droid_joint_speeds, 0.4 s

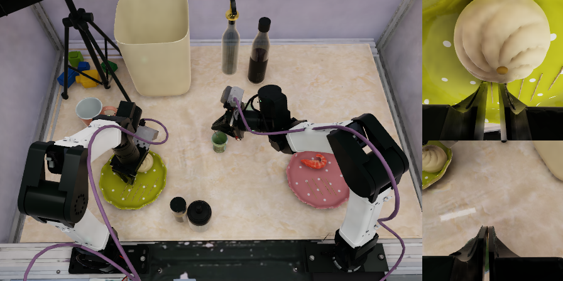R joints 31 107 52 33 -41 -16, 349 26 106, 26 93 -27, 96 -27 0, 1. L joints -10 93 49 -44 0 15, 225 275 21, 4 -1 -100, -42 -91 0, 11. Camera -159 30 953, 48 1 -88, -1 -100 -1

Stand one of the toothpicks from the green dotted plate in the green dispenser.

[0.01, -0.01, 0.01, -0.04, 0.02, 0.00, 1.00, -0.01, -0.01, 0.00, -0.02, 0.00, 0.01, 0.88]
